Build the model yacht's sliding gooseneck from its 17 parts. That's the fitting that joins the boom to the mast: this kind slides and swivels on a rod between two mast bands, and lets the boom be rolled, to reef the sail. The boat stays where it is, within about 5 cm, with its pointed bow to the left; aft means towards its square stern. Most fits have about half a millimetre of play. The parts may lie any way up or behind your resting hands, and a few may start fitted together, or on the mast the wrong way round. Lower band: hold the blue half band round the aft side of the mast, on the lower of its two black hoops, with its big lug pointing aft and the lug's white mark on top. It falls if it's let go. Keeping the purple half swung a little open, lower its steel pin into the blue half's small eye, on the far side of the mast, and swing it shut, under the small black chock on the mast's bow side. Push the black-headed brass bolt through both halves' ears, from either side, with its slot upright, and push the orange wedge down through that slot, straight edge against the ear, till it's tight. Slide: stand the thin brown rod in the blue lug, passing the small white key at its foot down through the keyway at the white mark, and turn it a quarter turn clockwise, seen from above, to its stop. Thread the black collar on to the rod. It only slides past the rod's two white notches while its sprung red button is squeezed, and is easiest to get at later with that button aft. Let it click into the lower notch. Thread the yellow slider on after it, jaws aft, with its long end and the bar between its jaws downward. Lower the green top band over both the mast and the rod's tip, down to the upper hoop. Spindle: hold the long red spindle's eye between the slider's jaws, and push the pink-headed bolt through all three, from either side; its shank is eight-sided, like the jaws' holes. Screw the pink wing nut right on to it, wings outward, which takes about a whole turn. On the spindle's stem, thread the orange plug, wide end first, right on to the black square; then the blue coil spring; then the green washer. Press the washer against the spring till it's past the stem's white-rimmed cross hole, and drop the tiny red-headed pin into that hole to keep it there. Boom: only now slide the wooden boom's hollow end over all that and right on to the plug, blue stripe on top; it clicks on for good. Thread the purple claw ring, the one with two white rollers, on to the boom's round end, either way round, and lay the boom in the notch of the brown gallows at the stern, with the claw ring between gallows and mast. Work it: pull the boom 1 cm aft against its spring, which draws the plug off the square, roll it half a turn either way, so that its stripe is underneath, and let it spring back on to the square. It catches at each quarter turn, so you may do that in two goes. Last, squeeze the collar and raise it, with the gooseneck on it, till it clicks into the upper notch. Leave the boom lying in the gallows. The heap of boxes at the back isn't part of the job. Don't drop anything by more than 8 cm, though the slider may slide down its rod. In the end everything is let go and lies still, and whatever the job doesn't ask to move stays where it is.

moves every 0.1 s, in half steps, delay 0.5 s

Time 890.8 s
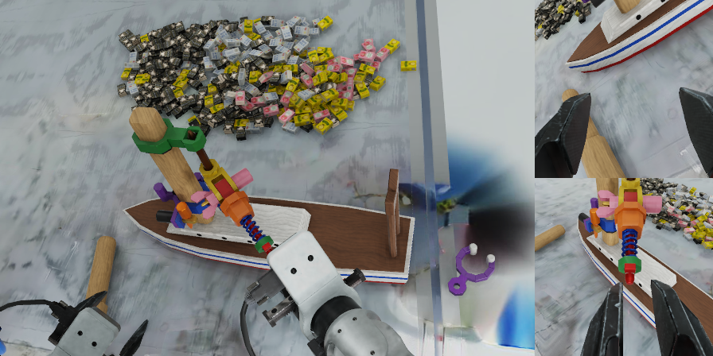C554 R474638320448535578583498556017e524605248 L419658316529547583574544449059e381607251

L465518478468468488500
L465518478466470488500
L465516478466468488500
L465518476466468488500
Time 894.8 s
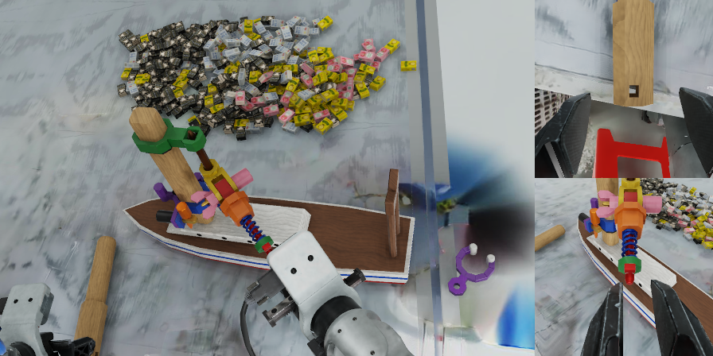C554 R474638320448535578583498556017e524605248 L397669308500590544600500500059e379605252

L500512504
L500512504
L500512504
L498510504
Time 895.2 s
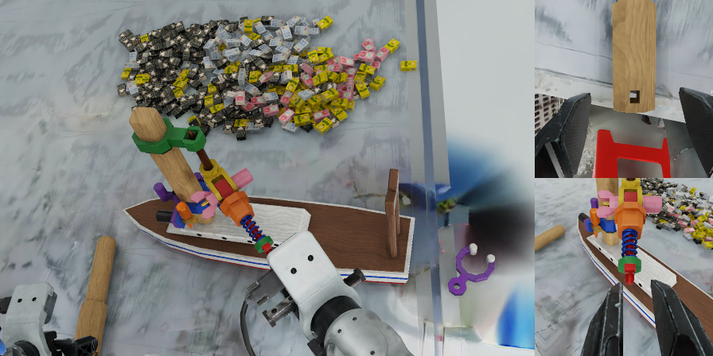C554 R474638320448535578583498556017e524605248 L397670309500590544600500500059e380607253

L500510504
L501510506
L501512506
L498512504
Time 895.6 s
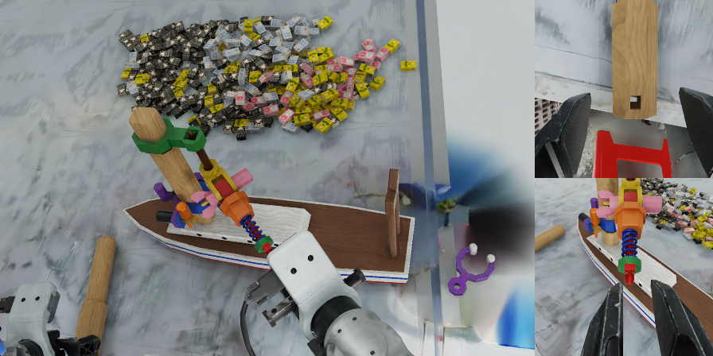C554 R474638320448535578583498556017e524605248 L396672310500590544600500500059e380607254

L498512504
L500512504
L500512504
L500512504
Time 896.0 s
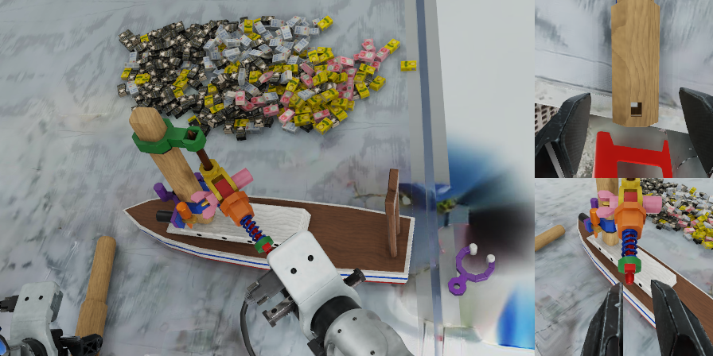C554 R474638320448535578583498556017e524605248 L396674311500590544600500500059e381608255

L501510506
L501512506
L500512504
L500512504
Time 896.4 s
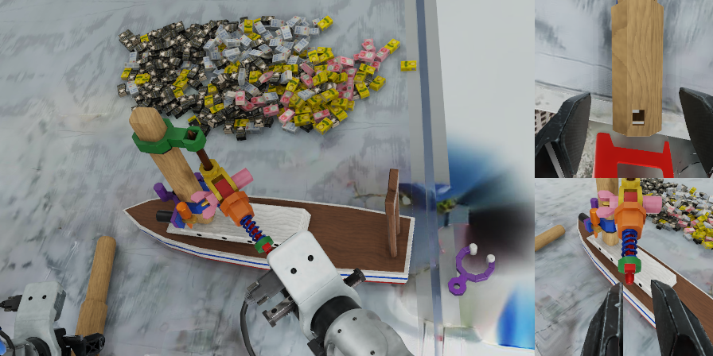C554 R474638320448535578583498556017e524605248 L396676311500590544600500500059e382609256

L500508502
L500504502
hold
hold
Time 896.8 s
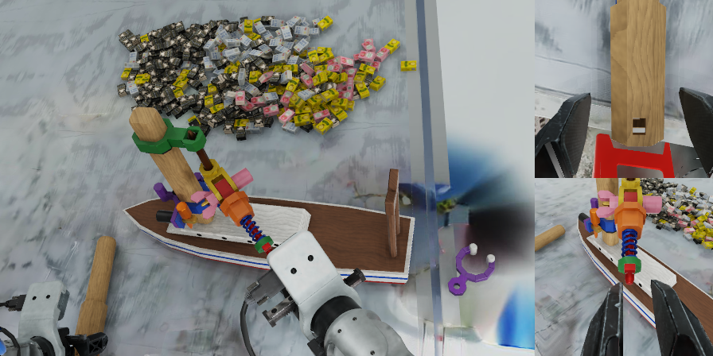C554 R474638320448535578583498556017e524605248 L396677312500590544600500500059e382610257

L502500502500502500460
L502500502500500500460
L500500500500500500460
L500500500500500500465
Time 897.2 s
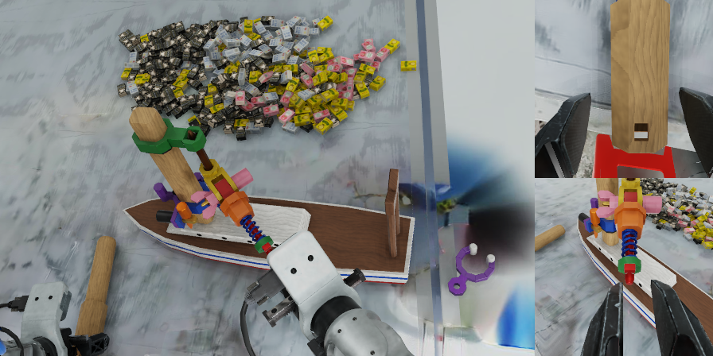C554 R474638320448535578583498556017e524605248 L396679312500590543600500500059e383611258

L500500500500500500465
L500500500500500500465
hold
hold
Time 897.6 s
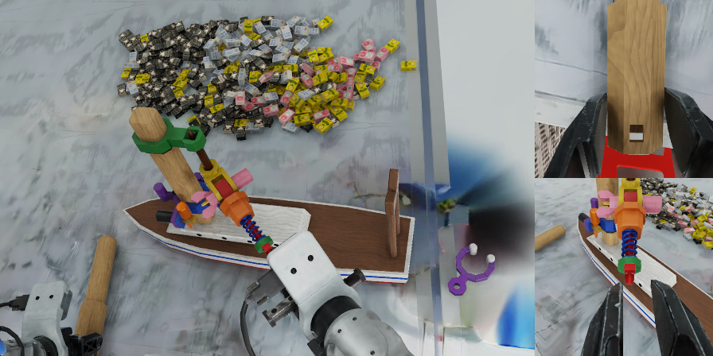C554 R474638320448535578583498556017e524605248 L396679313500590544600500499036e383611258

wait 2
L500480500
L500460498
L504442500
L507436505
L507456505
L504476504
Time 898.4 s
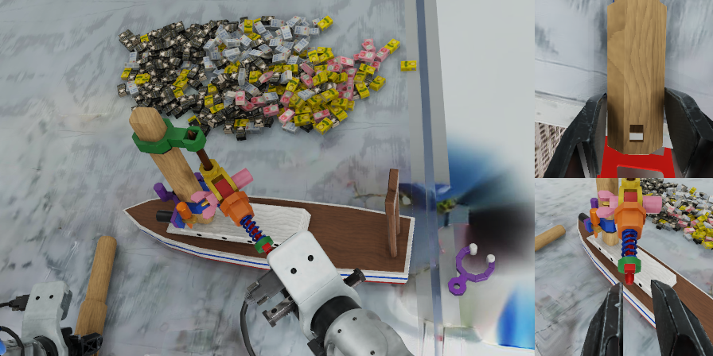C554 R474638320448535578583498556017e524605248 L396679313500590543600500499036e383611258

L502492504
L500494502
L500496502
L500496504
